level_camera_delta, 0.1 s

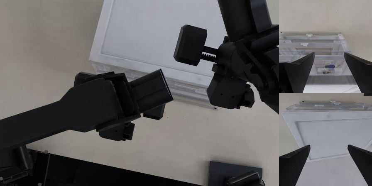R 149 560 190, -8 91 40, -97 -17 19, 83. L -35 674 139, 7 93 37, -98 -1 21, 66. Camera 869, 0 98 19, 100 0 0

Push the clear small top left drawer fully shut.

R500500500500500500499 L499496496499500500513
